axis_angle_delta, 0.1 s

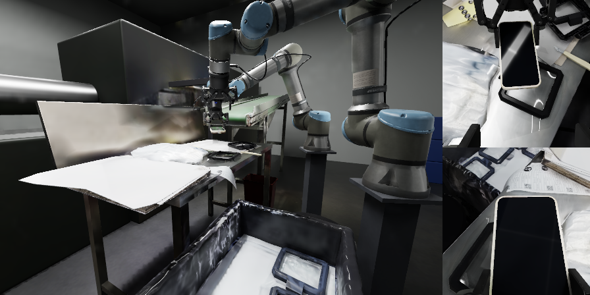R 592 -103 148, -14 57 -81, 97 24 1, 72. L 556 66 247, 7 -56 -82, -99 -16 2, 88. Camera 452 901 238, 11 -98 -18, -99 -11 0

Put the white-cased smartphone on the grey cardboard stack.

right position: -1.2 3.9 1.3; rotation: 0.17 0.07 -0.98 12.0; gripper: 3.2
left position: 2.2 -4.4 -3.3; rotation: -0.15 -0.15 -0.98 9.2
